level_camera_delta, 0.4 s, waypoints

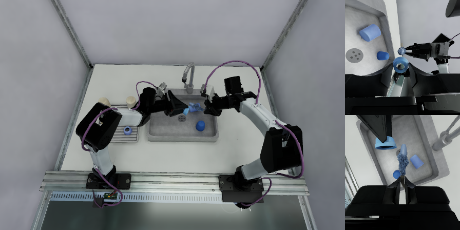R 169 790 484, -69 67 27, 36 0 93, 11. L 60 774 489, 92 21 34, 25 -97 -8, 47. Camera 931, 1 86 50, 100 -1 0

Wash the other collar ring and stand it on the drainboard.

R499506458498496499489 L500500500500500500454
